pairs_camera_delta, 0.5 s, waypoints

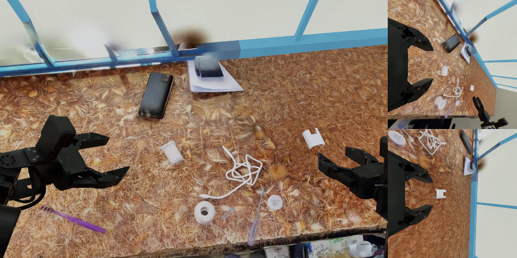R 369 67 729, -16 -34 93, 98 -19 10, 73. L -182 63 667, 58 -8 81, 60 71 -36, 89. Camera 740, 0 -46 -89

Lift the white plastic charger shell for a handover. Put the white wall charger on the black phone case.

R: position x=-4 y=-10 z=+14 rotation rx=-0.1 ry=+0.0 rz=-0.7 grip=-1 | L: position x=+87 y=+4 z=+64 rotation rx=-2.0 ry=+1.7 rz=+8.0 grip=+1
